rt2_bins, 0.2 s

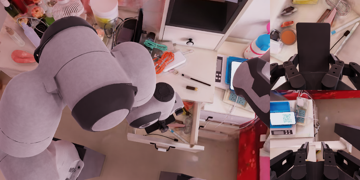R 382 -338 176, 0 0 -100, -100 -5 0, 28. L 259 -61 -68, -7 -5 -100, -77 -63 9, 68. Camera 43 -17 959, 30 8 -95, 26 -96 0

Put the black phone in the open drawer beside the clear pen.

0 128 128 128 128 128 128 171 127 129 114 128 128 128 173
